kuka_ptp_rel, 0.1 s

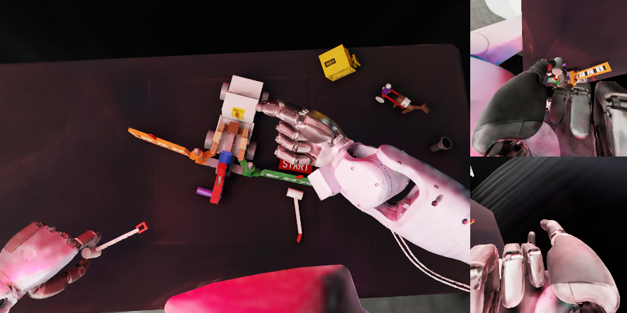R joints 44 -57 33 114 12 -21 -8, 454 -51 279, 32 89 32, -37 -19 91, 26, tips -51 -71 199, -47 -105 198, -28 -75 101, -8 -76 93, 11 -84 84. L joints 62 -111 1 128 -112 -14 22, 252 289 181, 3 -26 -97, 91 -38 13, 17, tips -45 82 193, -44 108 192, -28 79 97, -7 80 91, 12 87 82. Camera 240 24 946, 20 -2 -98, -11 -99 0

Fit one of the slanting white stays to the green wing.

R: PTP_REL {A1 -0.07, A2 -0.26, A3 -0.14, A4 0.02, A5 -0.43, A6 0.20, A7 0.14}
R: GRIP(27.9)
L: PTP_REL {A1 0.29, A2 0.40, A3 0.72, A4 0.40, A5 0.17, A6 1.00, A7 0.03}
L: GRIP(0.0)
